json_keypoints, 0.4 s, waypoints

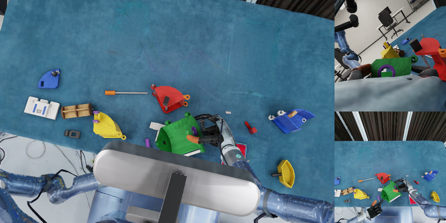R 349 -54 192, -1 99 -16, 80 -9 -59, 72, tips 0 87 128, -8 148 137, -13 79 74, -29 85 66, -47 88 59. L 254 65 101, 81 -42 41, 16 -52 -84, 83, tips 1 83 131, 13 157 135, 23 76 91, 36 81 76, 55 87 71. Camera 216 -5 1103, 18 4 -98, 23 -97 0
{"right": {"points": [350.3, -172.7, 210.4, 312.3, -50.2, 219.0, 386.1, -58.1, 164.4], "thumb": [0.3, 87.4, 127.9], "index": [-8.3, 147.9, 136.9], "middle": [-12.9, 78.7, 73.8], "ring": [-28.9, 84.6, 65.7], "little": [-46.6, 87.7, 58.9]}, "left": {"points": [156.9, 115.3, 51.6, 262.1, 38.3, 58.4, 245.6, 91.8, 144.4], "thumb": [1.3, 83.1, 131.1], "index": [12.5, 157.0, 134.8], "middle": [22.8, 76.0, 91.5], "ring": [36.4, 81.4, 75.5], "little": [54.8, 87.2, 71.4]}}

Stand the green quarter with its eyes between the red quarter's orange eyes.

{"right": {"points": [392.2, -185.0, 259.7, 343.9, -81.2, 216.7, 388.7, -77.7, 201.1], "thumb": [0.3, 87.1, 128.1], "index": [-8.4, 147.1, 137.0]}, "left": {"points": [150.5, 126.1, 82.5, 268.8, 67.8, 80.9, 255.9, 142.5, 160.2], "thumb": [1.3, 83.3, 131.0], "index": [12.6, 156.8, 134.8]}}
